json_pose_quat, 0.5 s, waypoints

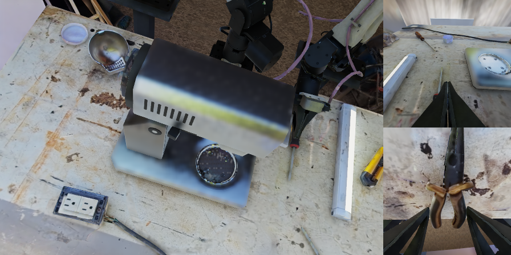R 194 17 47, -1 1 -100, 3 -100 -1, 64. L 311 231 79, 92 10 -37, 11 -99 1, 0. Camera 719 -1 761, -43 -2 -90, -32 94 13
{"right": {"position": [0.194, 0.017, 0.047], "rotation": [0.003, -1.000, -0.016, 0.004], "gripper": 0.064}, "left": {"position": [0.311, 0.231, 0.079], "rotation": [0.028, -0.828, -0.048, -0.559], "gripper": 0.000}}

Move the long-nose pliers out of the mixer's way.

{"right": {"position": [0.204, -0.128, 0.076], "rotation": [0.000, -1.000, -0.012, 0.001], "gripper": 0.054}, "left": {"position": [0.310, 0.210, 0.077], "rotation": [0.031, -0.827, -0.050, -0.559]}}
